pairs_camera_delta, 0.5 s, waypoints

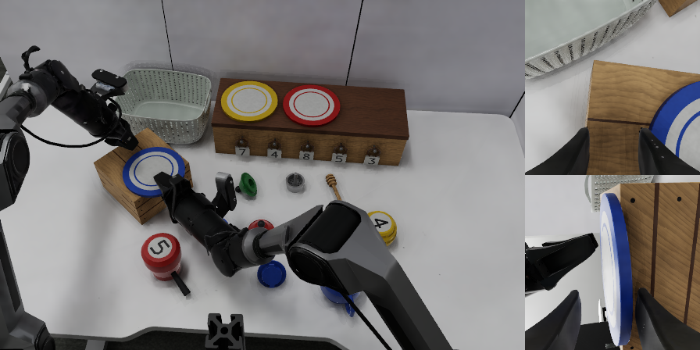R -186 21 986, -65 -50 57, 9 69 71, 37. L -275 -72 1041, 38 38 84, 75 40 -52, 31. Camera 891, 0 -61 -79

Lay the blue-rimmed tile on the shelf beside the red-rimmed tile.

R: position x=-1 y=-6 z=+7 rotation rx=-0.2 ry=+1.1 rz=-0.2 grip=+1 | L: position x=-9 y=-12 z=-5 rotation rx=+1.5 ry=-0.2 rz=+0.2 grip=-1
